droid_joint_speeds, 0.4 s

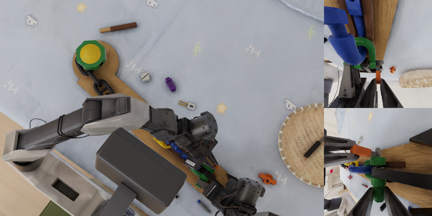R joints 16 100 -18 -29 35 26, 214 -157 61, 7 70 -71, -7 -71 -70, 20. L joints -52 132 -94 3 -20 -141, 280 -149 100, -6 -77 -64, 100 -5 -4, 9. Camera 167 -38 1190, 15 11 -98, 58 -82 0

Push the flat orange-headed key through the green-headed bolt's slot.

[0.00, 0.00, 0.00, 0.00, 0.00, 0.00, 1.00, 0.00, 0.00, -0.01, 0.01, 0.00, 0.00, 1.00]
